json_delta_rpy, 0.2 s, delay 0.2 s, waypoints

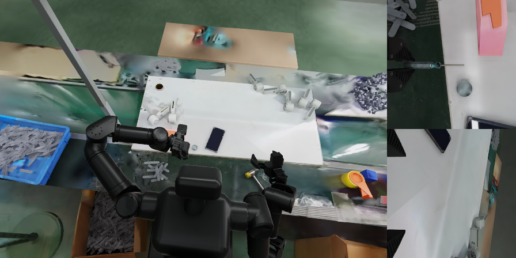R 382 -353 123, 81 18 -56, 25 -97 5, 108. L 325 90 83, 3 0 -100, -10 -99 0, 11. Camera -113 2 1251, 47 3 -88, 9 -100 1

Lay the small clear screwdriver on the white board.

{"left": {"position": {"x": 102.7, "y": -63.2, "z": 2.9}, "rotation": {"roll": 0.0, "pitch": 0.0, "yaw": -3.6}, "grip": 0.00}}
